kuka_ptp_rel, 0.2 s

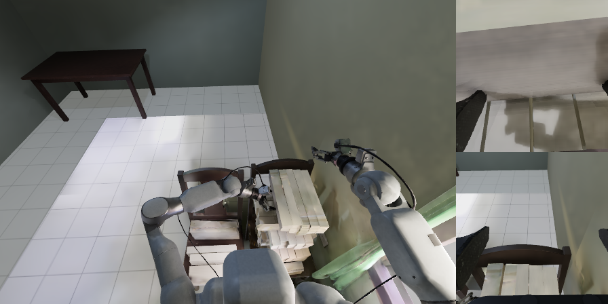R joints -36 -59 27 105 153 -35 7, 498 -350 889, 90 0 -44, 0 -100 -1, 100. L joints -39 -66 73 -91 -82 23 28, 471 -203 501, 1 -79 -61, -100 0 -2, 100. Camera -47 55 1485, 67 -1 -74, -4 -100 -2

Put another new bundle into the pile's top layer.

L: PTP_REL {A1 -0.05, A2 0.06, A3 0.07, A4 -0.01, A5 0.00, A6 -0.10, A7 0.04}
